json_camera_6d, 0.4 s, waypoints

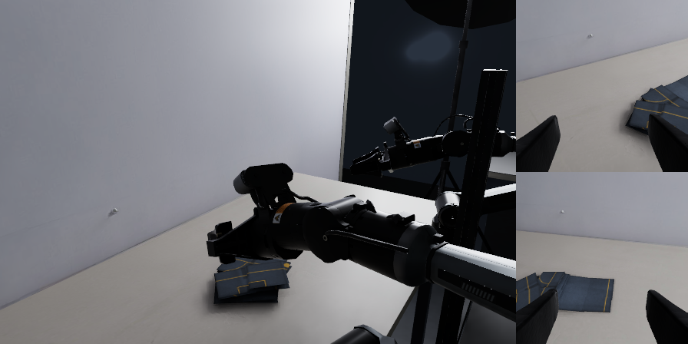R 245 -16 945, -91 22 36, 32 -20 93, 74. L -33 96 589, -56 11 82, 81 -10 57, 74. Camera 513, 0 -95 -30
{"right": {"position": [0.245, -0.016, 0.945], "rotation": [-0.273, -0.956, -0.109, 0.321, -0.198, 0.926], "gripper": 0.074}, "left": {"position": [-0.033, 0.096, 0.589], "rotation": [-0.147, -0.989, 0.033, 0.812, -0.102, 0.574], "gripper": 0.074}}

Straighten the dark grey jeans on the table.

{"right": {"position": [0.201, -0.007, 0.921], "rotation": [-0.492, -0.860, -0.137, 0.172, -0.250, 0.953], "gripper": 0.061}, "left": {"position": [-0.019, 0.073, 0.648], "rotation": [-0.201, -0.957, 0.211, 0.900, -0.095, 0.424], "gripper": 0.062}}
